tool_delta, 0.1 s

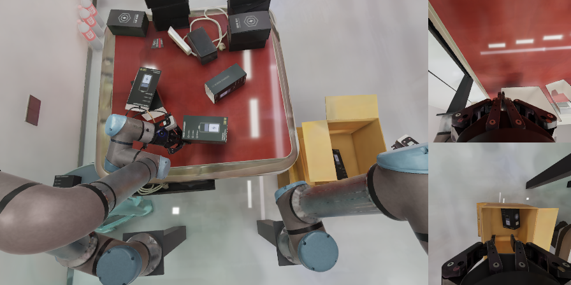R 682 952 192, -1 97 23, -100 0 -4, 40. L -151 922 268, 71 71 0, 7 -7 100, 3. Camera 1008, -4 96 28, 100 4 0

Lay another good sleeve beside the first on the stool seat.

R500500500500500500499 L571447417474502474498
